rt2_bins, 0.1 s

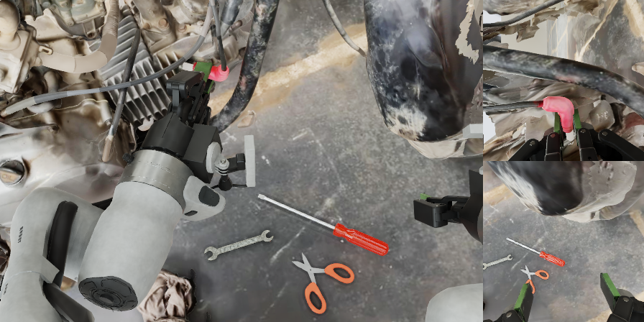R 350 -371 395, 47 -1 -88, -1 -100 1, 88. L 552 -31 468, 90 -38 -21, -27 -10 -96, 17. Camera 138 -37 1183, 36 -4 -93, -11 -99 0

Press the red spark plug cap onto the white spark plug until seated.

0 128 128 128 128 128 128 0 127 127 128 128 128 130 255
